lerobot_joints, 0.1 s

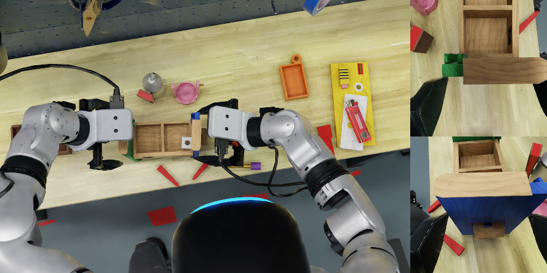R joints -38 -15 27 33 -1 0 53, 266 21 66, 13 83 -55, 99 -16 -2, 76. L joints -68 60 -81 32 -29 -10 -58, 274 165 78, -4 -46 -89, -100 6 1, 81. Camera 103 32 1029, 17 -2 -99, -11 -99 0
{"right_j1.pos": -37.9, "right_j2.pos": -15.4, "right_j3.pos": 27.2, "right_j4.pos": 33.3, "right_j5.pos": -1.1, "right_j6.pos": -0.1, "right_j7.pos": 53.0, "right_grip.pos": 93, "left_j1.pos": -68.4, "left_j2.pos": 60.3, "left_j3.pos": -81.4, "left_j4.pos": 32.1, "left_j5.pos": -28.6, "left_j6.pos": -10.2, "left_j7.pos": -57.6, "left_grip.pos": 99}

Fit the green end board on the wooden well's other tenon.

{"right_j1.pos": -37.9, "right_j2.pos": -15.4, "right_j3.pos": 27.2, "right_j4.pos": 33.3, "right_j5.pos": -1.1, "right_j6.pos": -0.1, "right_j7.pos": 53.0, "right_grip.pos": 93, "left_j1.pos": -68.3, "left_j2.pos": 60.3, "left_j3.pos": -81.2, "left_j4.pos": 32.1, "left_j5.pos": -28.8, "left_j6.pos": -10.3, "left_j7.pos": -57.4, "left_grip.pos": 99}
